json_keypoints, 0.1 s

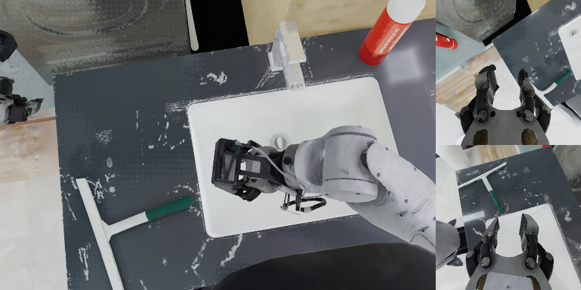R 358 7 136, 21 75 -63, 96 -27 1, 46. L 528 331 199, 43 -26 -86, -50 -87 1, 44. Camera 188 41 928, 27 -4 -96, -16 -99 0
{"right": {"points": [332.4, -82.9, 211.0, 326.5, 16.0, 135.7, 389.6, -1.6, 136.2]}, "left": {"points": [476.2, 361.5, 302.3, 512.1, 302.9, 198.8, 544.1, 358.4, 198.4]}}

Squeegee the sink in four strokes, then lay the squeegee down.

{"right": {"points": [334.4, -55.2, 202.6, 319.9, 42.2, 126.6, 384.1, 30.1, 127.0]}, "left": {"points": [476.1, 361.7, 302.4, 511.9, 302.8, 199.0, 544.2, 358.9, 198.4]}}
